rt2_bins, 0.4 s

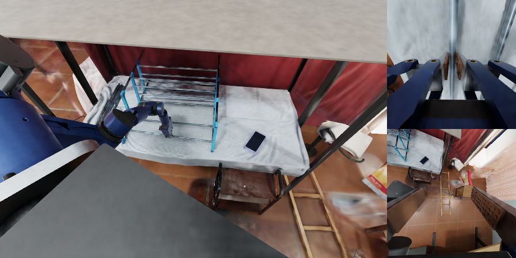R 284 -445 950, 54 0 -84, 47 -83 30, 75. L 518 516 49, 20 10 -97, 90 38 23, 12. Base. Head 31 52. Camera 14 31 996, 52 32 -79, 52 -85 0

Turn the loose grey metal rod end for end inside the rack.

0 128 128 128 128 128 128 1 131 117 133 127 127 130 255 128 128 128 128 128
